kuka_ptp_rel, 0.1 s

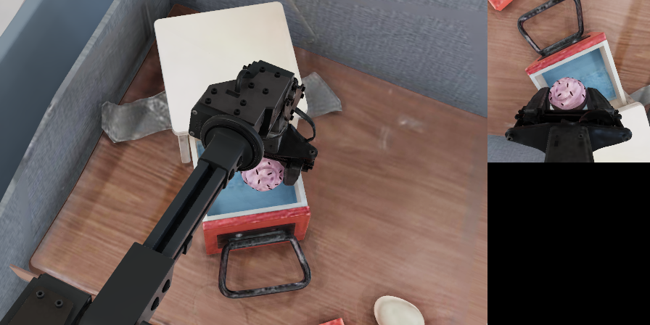R joints 1 15 4 -1 68 -10, 351 1 110, 1 1 -100, -18 98 1, 47. Camera 81 -107 755, 37 18 -91, 43 -90 0

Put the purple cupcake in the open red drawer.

PTP_REL {A1 0.25, A2 0.09, A3 0.45, A4 -0.06, A5 -0.55, A6 0.21}
GRIP(1.3)
